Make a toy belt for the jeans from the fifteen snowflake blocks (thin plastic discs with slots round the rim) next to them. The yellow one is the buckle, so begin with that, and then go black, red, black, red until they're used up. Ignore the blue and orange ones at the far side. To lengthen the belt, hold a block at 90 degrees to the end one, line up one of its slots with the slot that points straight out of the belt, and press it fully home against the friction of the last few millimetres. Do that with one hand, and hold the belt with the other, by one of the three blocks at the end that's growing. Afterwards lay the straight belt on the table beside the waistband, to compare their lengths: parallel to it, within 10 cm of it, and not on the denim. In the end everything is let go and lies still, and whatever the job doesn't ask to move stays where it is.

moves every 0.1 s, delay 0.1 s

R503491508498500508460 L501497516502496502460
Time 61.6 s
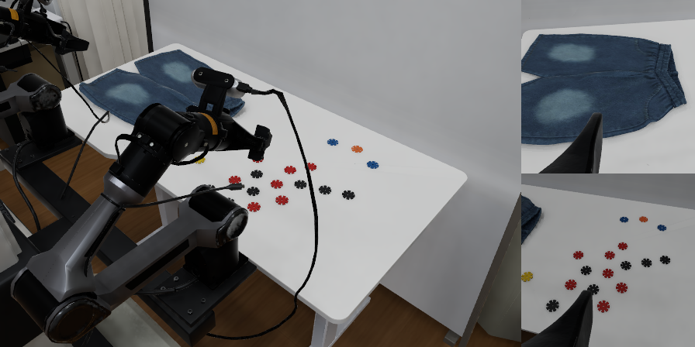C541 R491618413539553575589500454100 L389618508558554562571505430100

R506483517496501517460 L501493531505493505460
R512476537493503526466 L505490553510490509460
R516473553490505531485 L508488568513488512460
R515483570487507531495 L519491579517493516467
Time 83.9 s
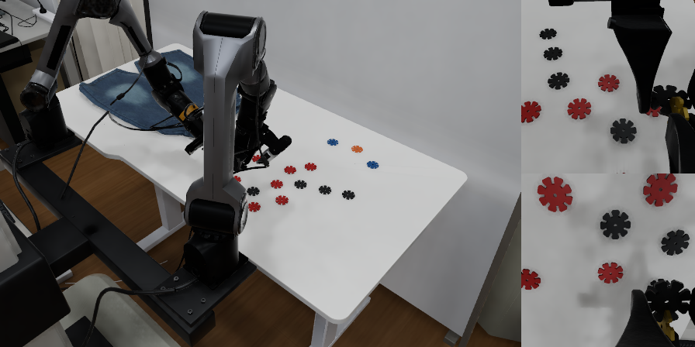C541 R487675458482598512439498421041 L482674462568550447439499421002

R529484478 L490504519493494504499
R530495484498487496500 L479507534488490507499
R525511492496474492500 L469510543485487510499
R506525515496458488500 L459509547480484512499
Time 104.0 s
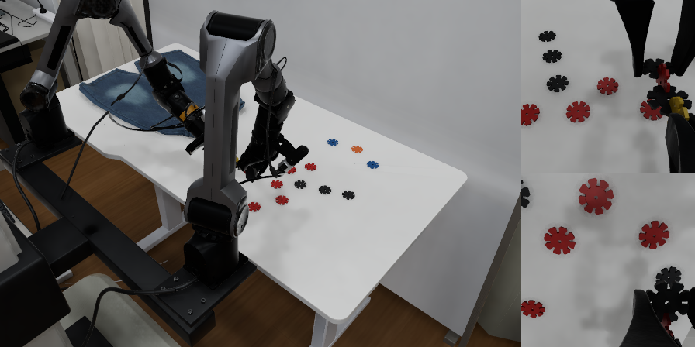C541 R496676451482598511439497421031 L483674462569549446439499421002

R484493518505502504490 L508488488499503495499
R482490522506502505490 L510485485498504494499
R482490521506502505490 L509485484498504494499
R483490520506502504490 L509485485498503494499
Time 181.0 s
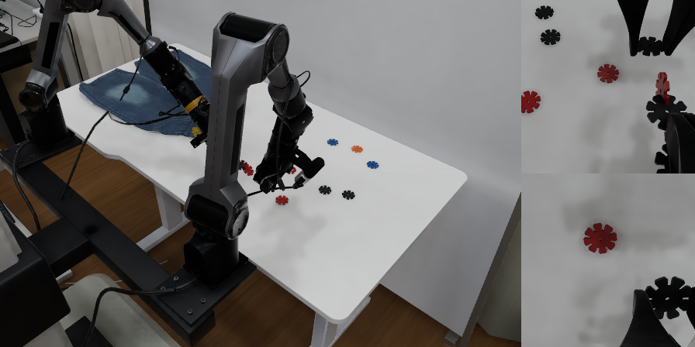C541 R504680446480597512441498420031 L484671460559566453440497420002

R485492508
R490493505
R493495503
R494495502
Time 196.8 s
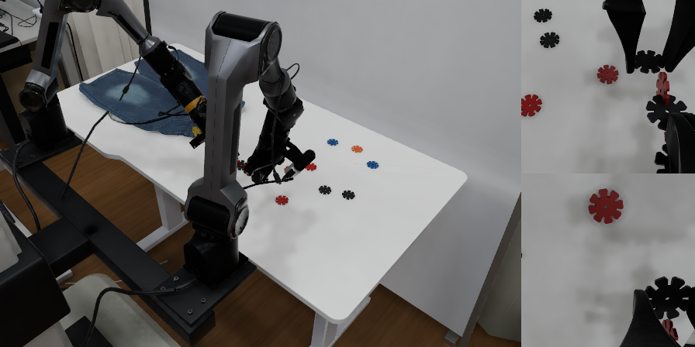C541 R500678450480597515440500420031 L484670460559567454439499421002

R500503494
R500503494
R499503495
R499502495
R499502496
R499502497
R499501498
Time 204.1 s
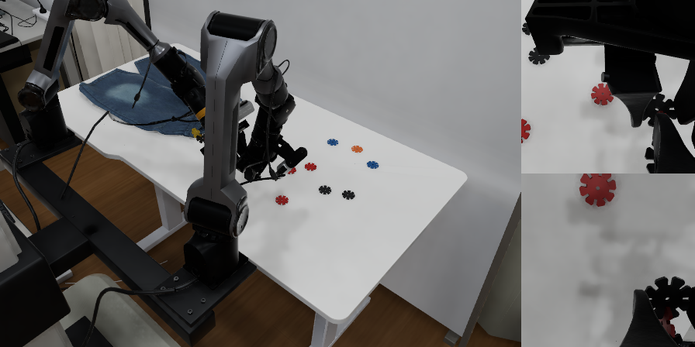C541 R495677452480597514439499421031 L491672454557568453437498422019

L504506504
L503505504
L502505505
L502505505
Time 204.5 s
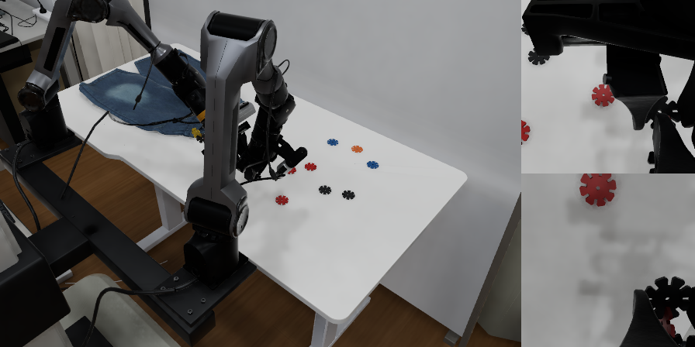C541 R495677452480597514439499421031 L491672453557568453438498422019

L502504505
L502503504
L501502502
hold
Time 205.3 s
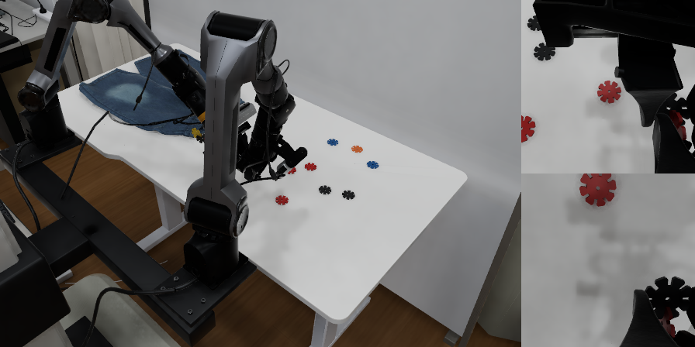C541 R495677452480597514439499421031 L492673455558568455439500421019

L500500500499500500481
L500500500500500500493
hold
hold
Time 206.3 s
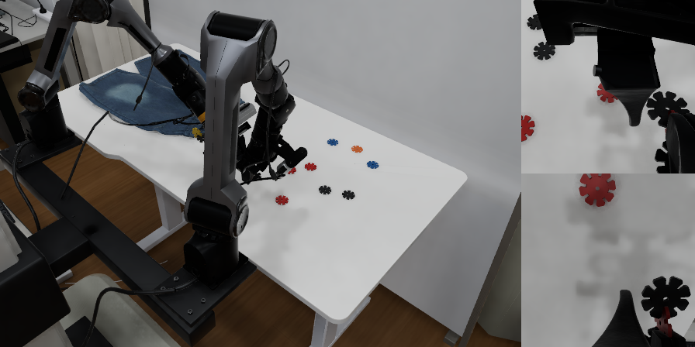C541 R495677452480597514439499421050 L492674455558568455440498420001

R523486484 L495502516480485509499
R536501483497487494500 L495502519476482510499
R543519486494473488500 L495501521473480511499
R538535507493458482500 L496500520474481510499
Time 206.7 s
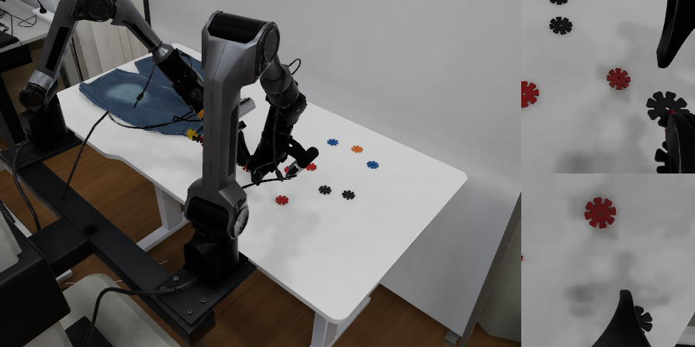C541 R502675447481598511444499417050 L491674461560565453456477413001

R532543525494451479500 L496498519475482508499
R521542528497463484500 L497497514480486506499
R512537521500478490500 L497497510484489505499
R506524512501491496500 L498497505490494503499
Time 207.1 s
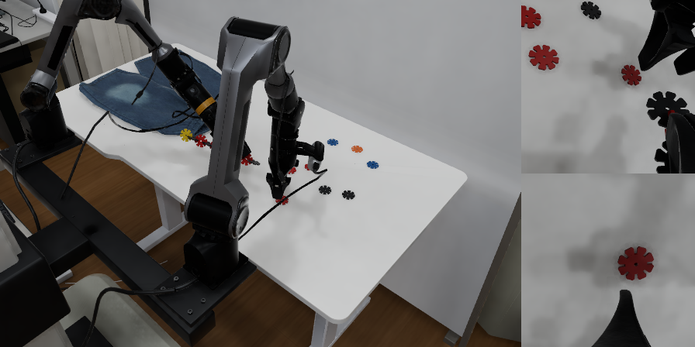C541 R511688450497600498486498401050 L491674468564559451477454414001

R504512508502496498500 L498498501494497501499
R504505508502498499500 L498499499496499500499
R504502508 L497499498497500500499
R503502507 L497499498
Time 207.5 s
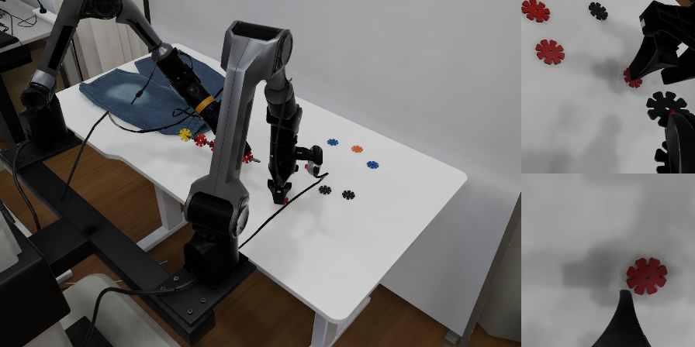C541 R511692451498600498490497401050 L491674469565558451482449416001

R503502506 L497499498
R502502505 L498499498
R502501504
R501501502
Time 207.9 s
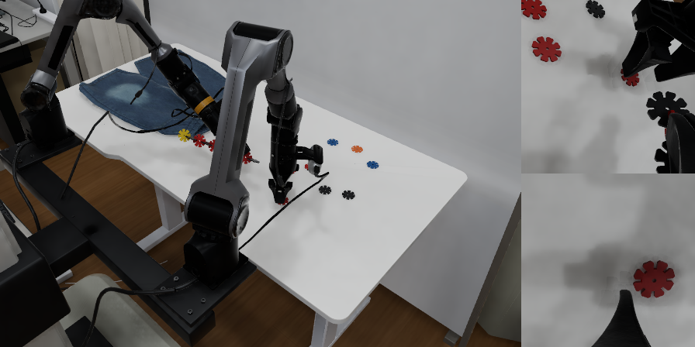C541 R512693452499600499491499400050 L490674469565557450481448417001

hold
hold
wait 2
R500507498500500499500
R501515496
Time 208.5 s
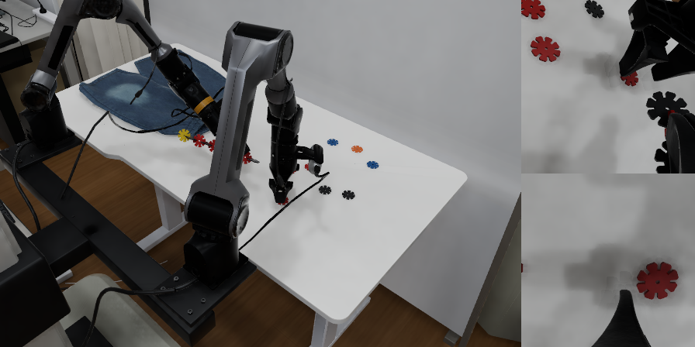C541 R512693453499600499491499400050 L490674469565557450481448417001

R501517496
R499517496500500499500
R499513495
R499511495
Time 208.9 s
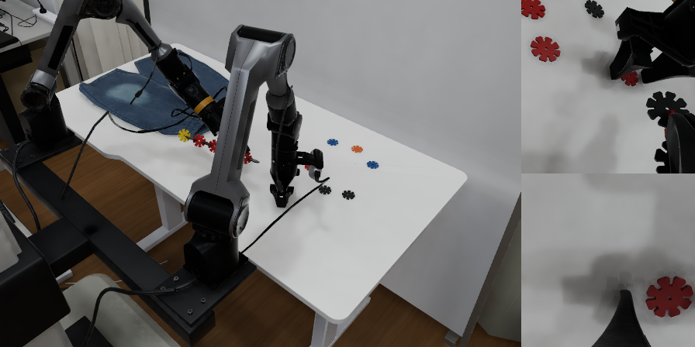C541 R513698453501600501492501400050 L490674469565557450481448417001

R498504495
R498500496
R498500496499501500460
R498501495499501500460
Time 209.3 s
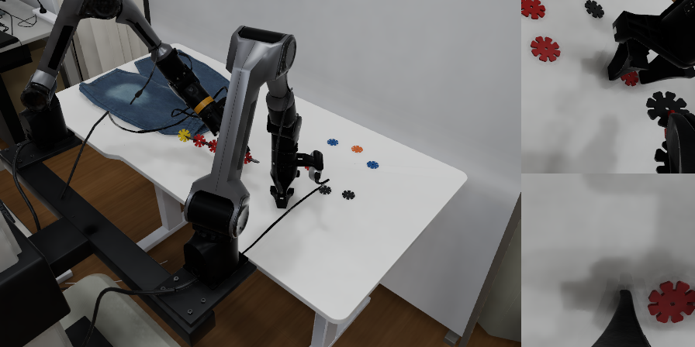C541 R513699453501600501492501400042 L490674469565557450481448417001

R498501495499501501465
R498501495499501501470
R498501495499501501470
R497501495499501501470
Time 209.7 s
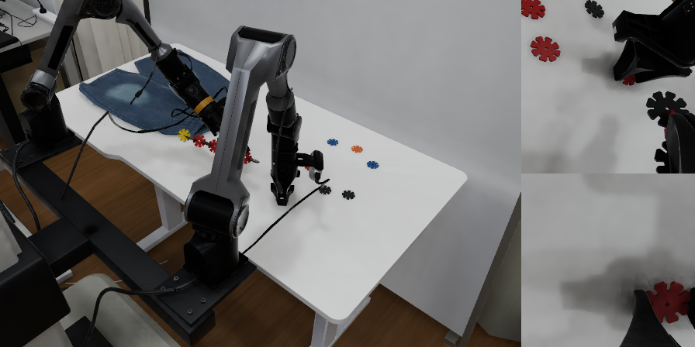C541 R513699453501600501492501400031 L490674469565557450481448417001

R498495496
R498488497
R499474499 L502500503496496502499
R499462502501501503490 L503500506491493504499
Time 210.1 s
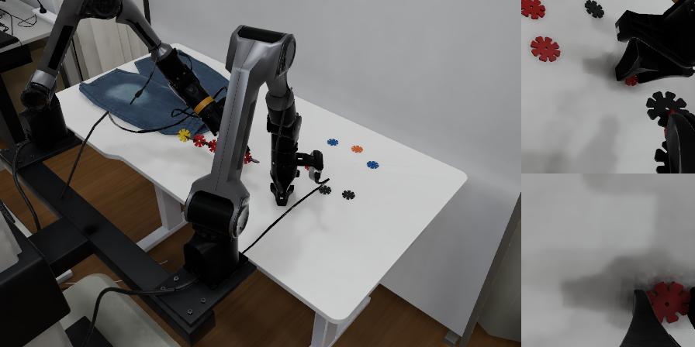C541 R513697453501600501492501400031 L490674469565557450481448417001

R498467511505501510490 L505500510485487507499
R499477520510501516490 L506501512481484509499
R505484535518501519490 L508502515477481510499
R510487545524501519490 L509502517475479510499
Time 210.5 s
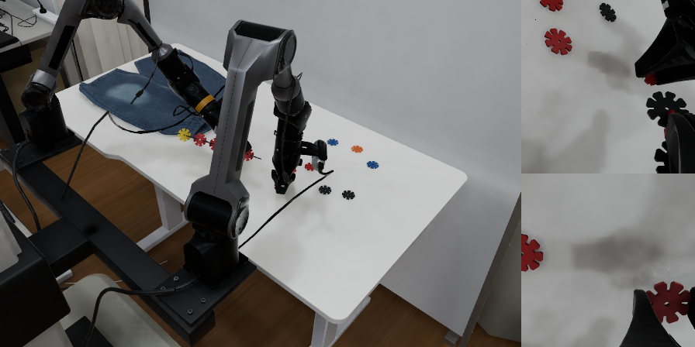C541 R512689456490599507490506401031 L492674472568554451496435424002

R516487549528501514490 L509502517476480509499
R520485549529501510490 L508501516477482508499
R507482539523501506490 L506500512482486506499
R493481529517501503490 L505500509486490505499
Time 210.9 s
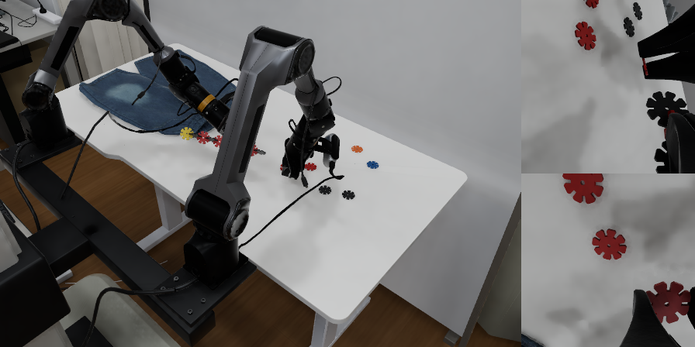C541 R517686470475591534485531406031 L494674477574549454519419445002

R484484517509501502490 L503500505491494503499
R481486509505501501490 L502500502495497502499
R484488505 L502500501
R489490504 L502500500
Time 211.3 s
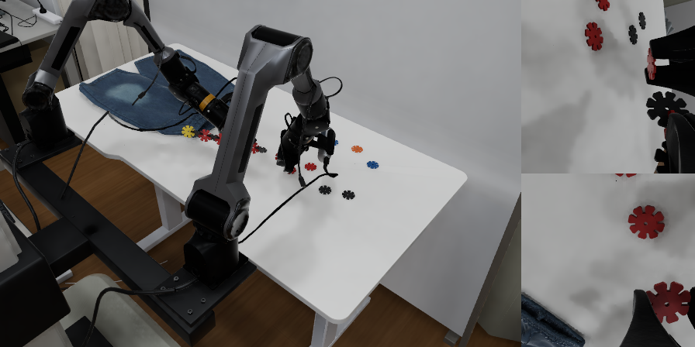C541 R512682475473586543483540410031 L495675479575548454526415454002

R494492504 L502500500
R498493503 L502500500
R501494503 L502500500
R501494503 L502499500
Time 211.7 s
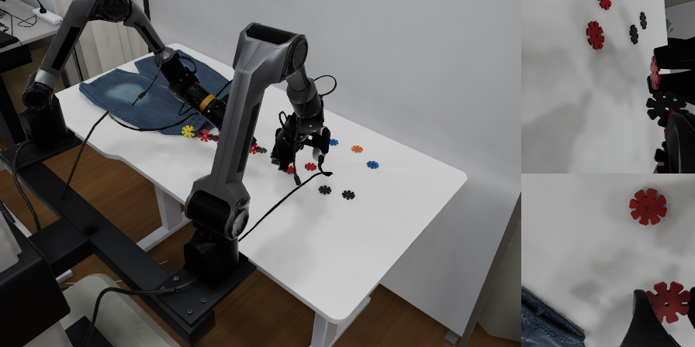C541 R510682475473586543483540410031 L495675479575548454526415455002

R501494503 L502499500
R501494503
R501495503
R501497502
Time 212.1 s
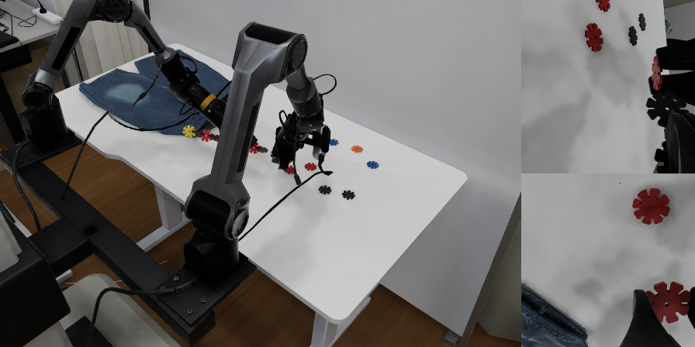C541 R510681476474586544483541410031 L495675479575547454526415455002

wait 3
R499499501
R498500501
R497500500
R496500500
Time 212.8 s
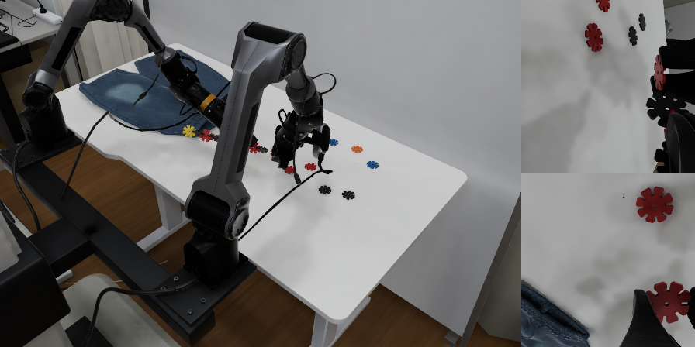C541 R510680476474586545483541411031 L495675479575547454526415455002

R496500499
R496500499
R496500499
R495500499
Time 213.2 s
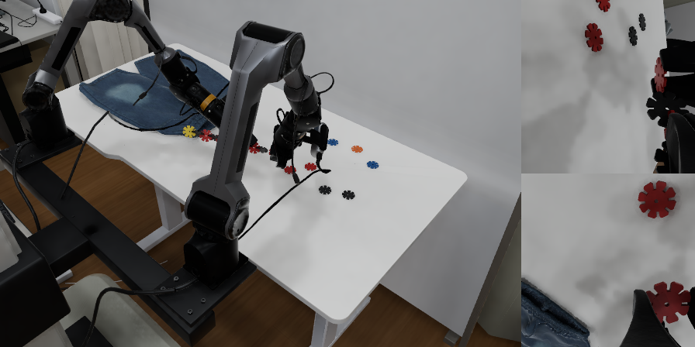C541 R509680476474585545483542411031 L495675479575547454526415455002

R494499499
R494499499501500500490
R494500499
R494499499502501500490
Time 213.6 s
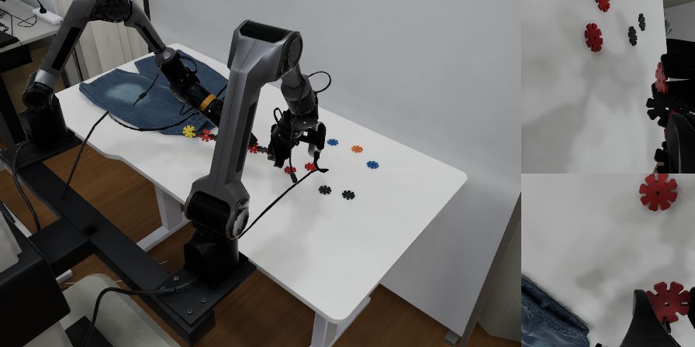C541 R507679476474585545484542411031 L495675479575547454526415455002

R496500499
R497500499
R497500499
R498500499
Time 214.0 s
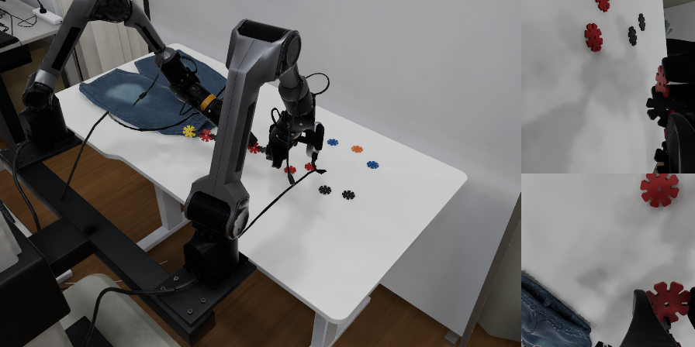C541 R507679476475585547483544412031 L495675479575547454526415455002

R498500499
R497500499
R498500499
R498500499
R498501500
R498501500
R498500500
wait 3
R489499500500497503490 L502498502500500499499
R480497501501494505490 L504496503500499498499
R463494499500490510490 L509492506500497497499
R446491496500486514490 L513489509499496496499
R438489493499484517490 L516486510499495495499
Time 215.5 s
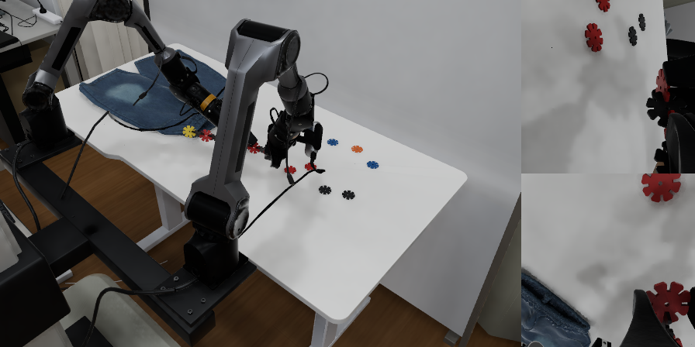C541 R506679476474584547484544412031 L495675479575547454526415455002

R427487491499481520490 L519484512499494494499
R429487491499482520490 L518484511499494495499
R431487492499482519490 L518484511499495495499
R431487492500482519490 L518485511499495495499
R431487492500482519490 L518485511499495495499
R431487492500482519490 L518484511500495495499
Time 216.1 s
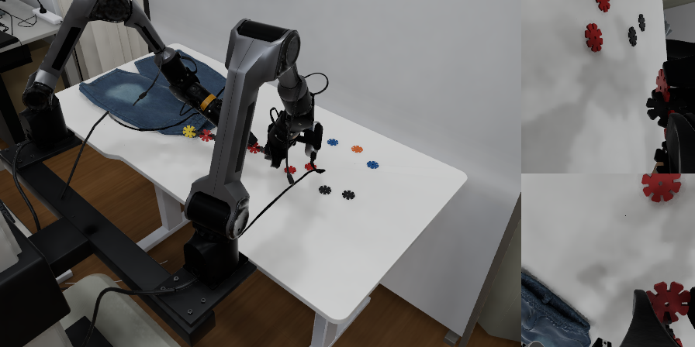C541 R506679476474584547484544412031 L495675479576547454526414455002

R431487492499482519490 L518484511500495495499
R431487492499482519490 L518485511499495495499
R431487492499483520490 L518485511499495495499
R464493497500491510490 L509492506500498497499
R497499501500500501490 L500499500501501499499
R501500501500501500490 L500500500
R504501499500501500490 L499500500501501500499
R503501499500501500520
R502500499500501500520
R516495494500501500515
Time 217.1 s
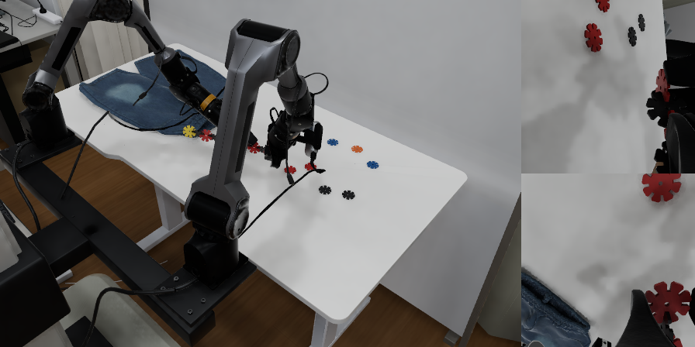C541 R506679476474584547484544412041 L495675479576547454526414455002

R531490490
R544500486494495496500 L498499496506504498499
R553511485489489492500 L496499493511508496499
R556523478480482486500 L493498487521516492499
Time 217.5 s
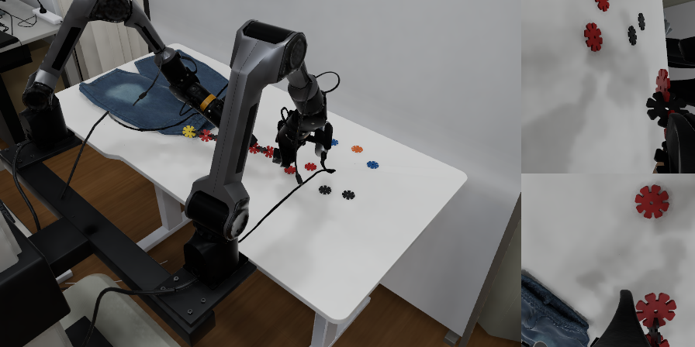C541 R513677474473585545487542410049 L495675479575547454525415453002

R557530470472479481500 L489496481528522489499
R562529469470481476500 L487494478532525486499
R566525472472485473500 L486494478532526486499
R551525482481491479500 L488496484526521489499
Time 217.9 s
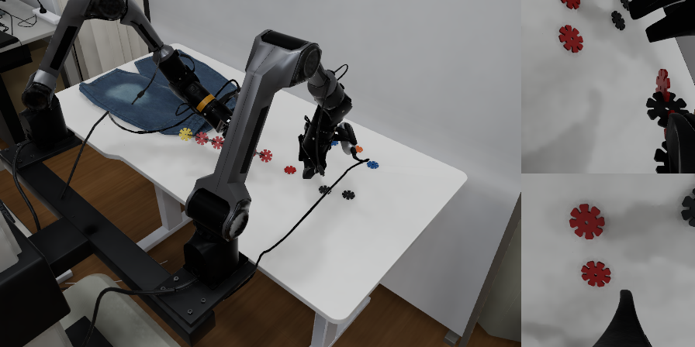C541 R530685465484598514514516402049 L493673473570551451501430429002

R533527490489495487500 L490498489519516492499
R517519497496498494500 L493499494511509496499
R511511501499500496500 L495500497506504498499
R511504504501500496500 L497500498504502499499
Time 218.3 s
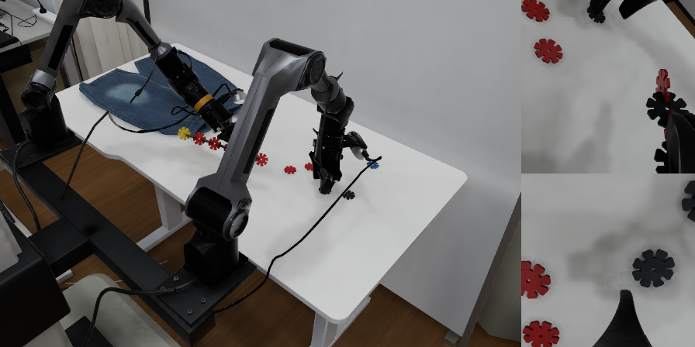C541 R538693460495600498521499402049 L490673470567555449483445418002

R510502505502500497500 L497500499
R510502505502500497500 L497499499
R510502505502500497500 L498499499
R508501504 L498499499
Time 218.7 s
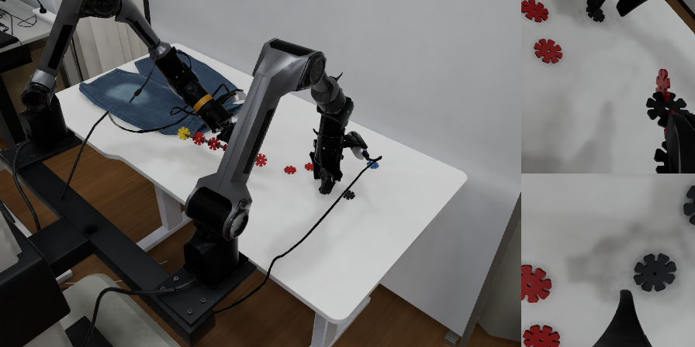C541 R539693461497600499522500402049 L490673470566555449482447417002

R505501502
R502500500
R501500500
hold
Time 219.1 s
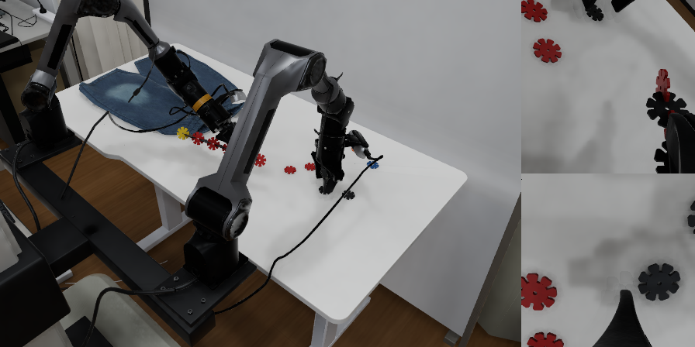C541 R540693462498600500522500403049 L489673470566556450481447417002

hold
R499508497
R499515495500500498500
R499518496
R498518496
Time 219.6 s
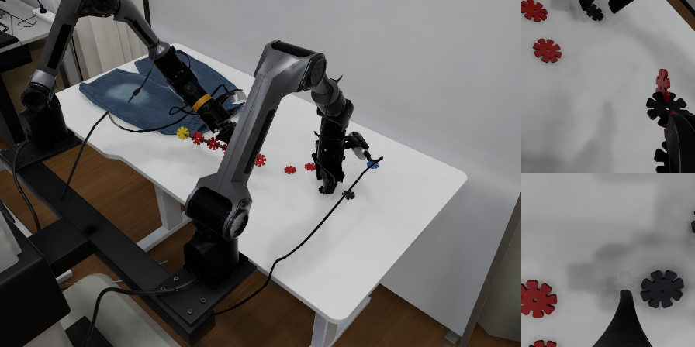C541 R541695462500600501522501402049 L489673470566556450481447417002

R496515496
R496512497
R496505497
R497503498
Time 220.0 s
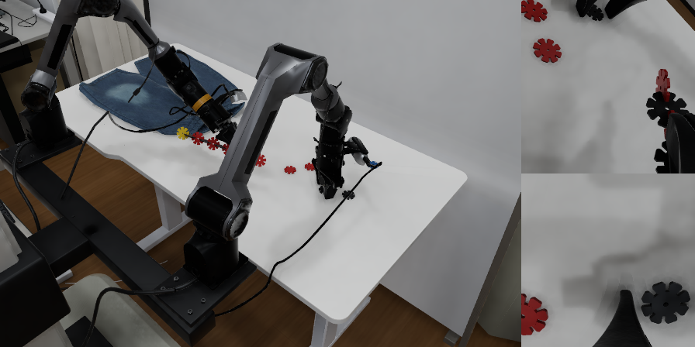C541 R541699462501600501522500402049 L489673470566556450481447417002

R496503498499499501460
R496503498499499501460
R496503498499500501466
R497503498499500501470
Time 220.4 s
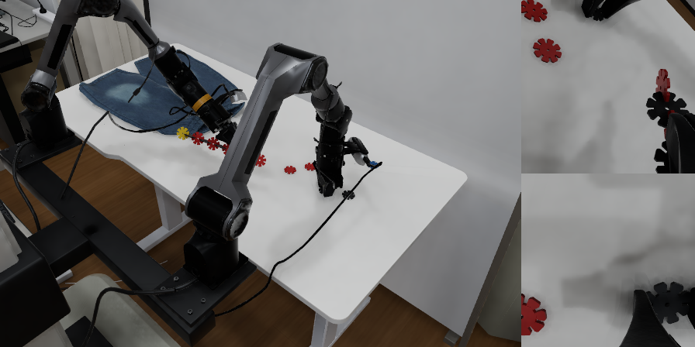C541 R541699461501600500522500402031 L489673470566556450481447417002

R496503498499500501470
R496503498499500501470
R497495499
R499488500500500501490
R496473498501502501490 L499500497504503498499
R494458497501504502490 L497499494508506497499
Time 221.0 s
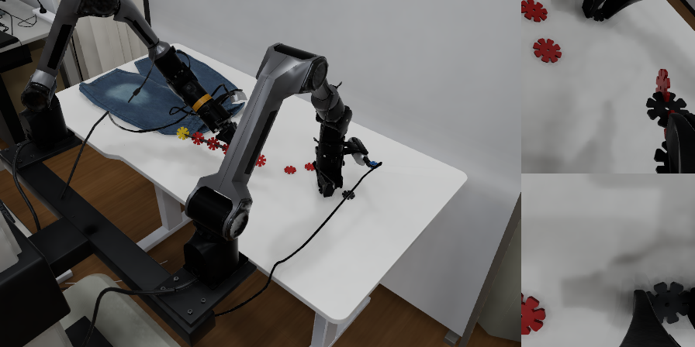C541 R541698461501600500522500402031 L489673469566556450481448417002

R475456488503518506490 L495499489514511494499
R456463476504531511490 L493499486519515493499
R441475465504543515490 L490499485523519491499
R436481462504549516490 L489498484525521490499
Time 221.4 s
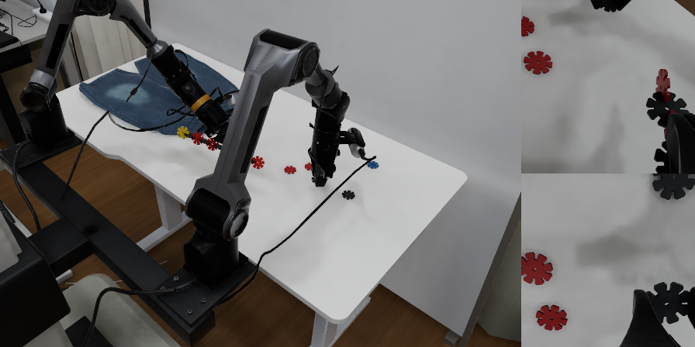C541 R532686456495600502502503400031 L488672466564559451468462413002

R440485465503549514490 L490499486524520490499
R445486469502547512490 L491499488522519490499
R452487486501534508490 L493500492518515493499
R457487501501523505490 L494500494514511494499
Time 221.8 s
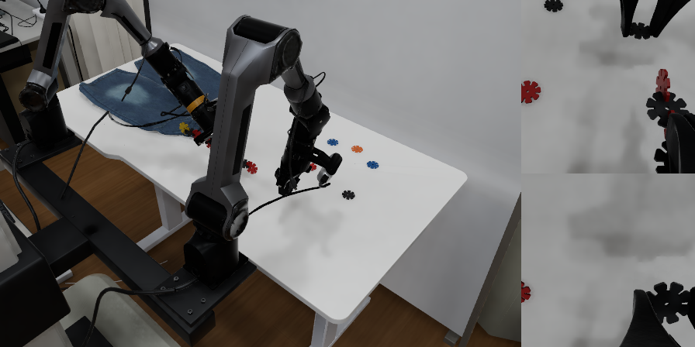C541 R513681444483598509451499413031 L485671461560564452446489416002

R468489511501513502490 L496501497508507497499
R476491513501507501490 L498501499505504498499
R484493510501504501490
R489493508
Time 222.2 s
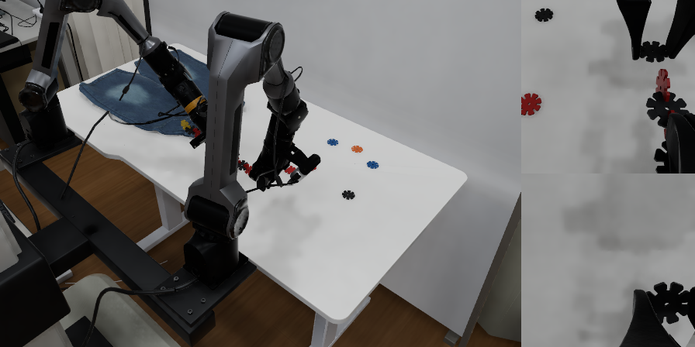C541 R502679446482598510440497420031 L484670460559566454440498420002

R494493506
R498494505
R500494504
R501494504
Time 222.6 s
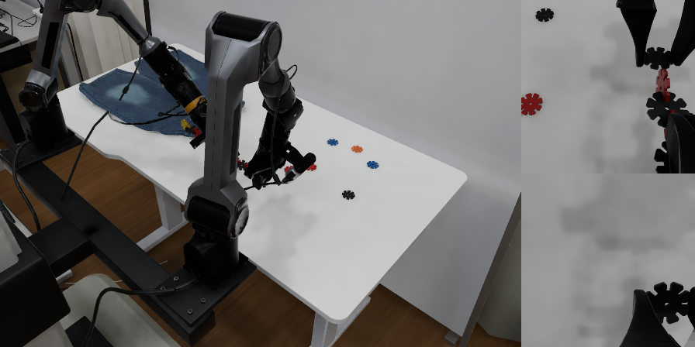C541 R500679447482598510439496421031 L484670460559566454440499420002

R501494504
R500494504
R500496503
R500497502
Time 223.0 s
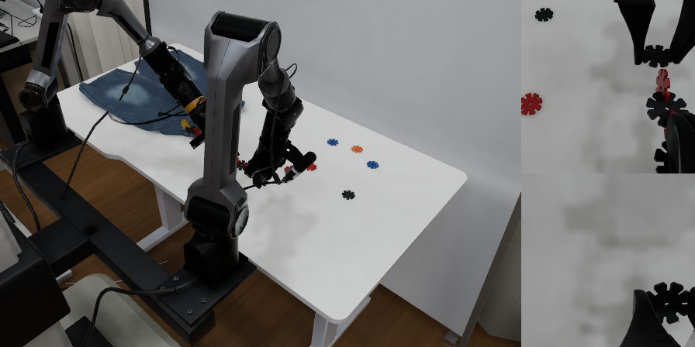C541 R500678447482598511438498421031 L484671460559566454439499420002

R500499502
hold
hold
hold
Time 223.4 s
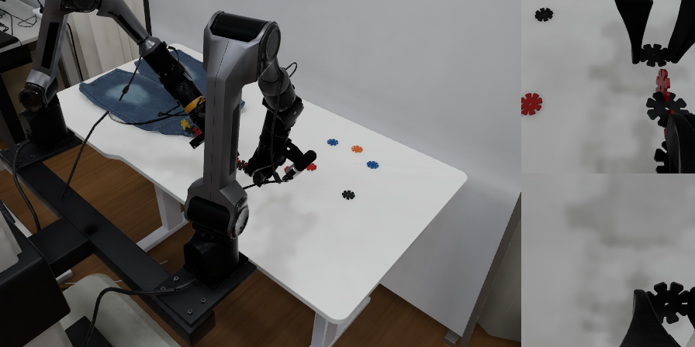C541 R501677448482598512438499421031 L484671460559566454439499421002

hold
R499500500
R498500501
R498501501
R497501501
R497501501
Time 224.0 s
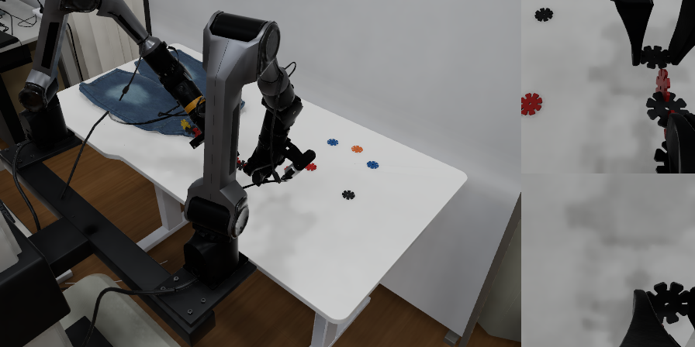C541 R500677448482598512438498421031 L484671460559566454439499421002

R498501501
R498501502
R498500502
R497500503
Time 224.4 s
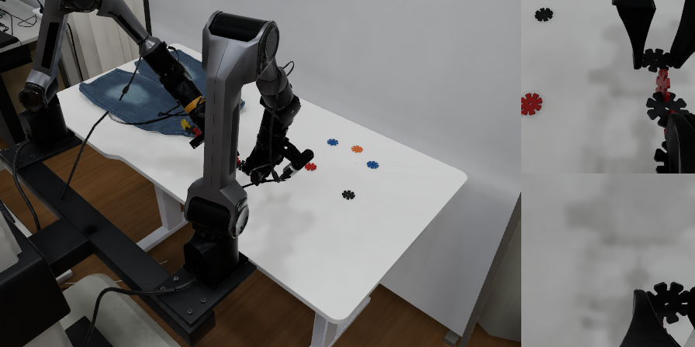C541 R499677449482598512438498421031 L484671460559566454439499421002

R497500502
R497500503
R497500503
R496500503
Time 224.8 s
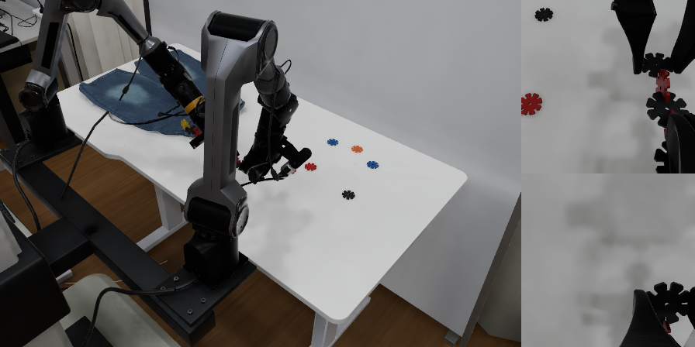C541 R498677450482598512438498422031 L484671460559566454439499421002

R496500502
R498500502
R498500501
hold
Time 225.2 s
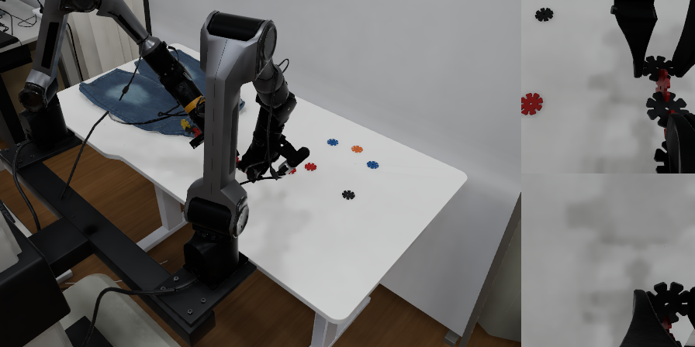C541 R497677451482598512437498422031 L484671461559566454439499421002

hold
hold
R497500503 L501498498
R495499505501499501490 L503496497498500499499
R491497511503500502490 L505493493498502498499
